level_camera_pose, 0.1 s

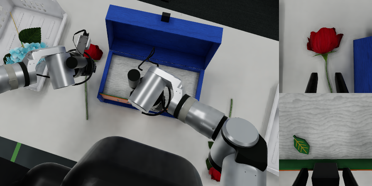R 26 960 151, 0 100 1, 97 1 -22, 61. L -218 981 309, 8 94 34, 97 0 -24, 31. Camera 1071, 0 98 19, 100 0 0
R506740288500600501597501478061 L446745327508594534597500476031

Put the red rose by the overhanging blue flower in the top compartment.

R507739288500600501597500478062 L446745327508594534597500477030
